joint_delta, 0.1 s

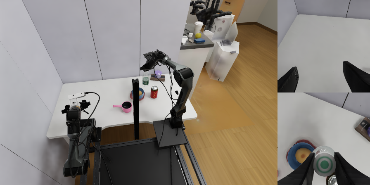R joints 22 89 -79 -1 51 -1, 387 -155 271, 49 21 -84, 39 -92 -1, 29. L joints -3 0 -29 16 67 -16, 102 355 258, 83 19 -53, 24 -97 2, 73. Camera -554 60 963, 70 -11 -70, -16 -99 0

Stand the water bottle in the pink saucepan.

R604426551501529487471 L500500500500500500501
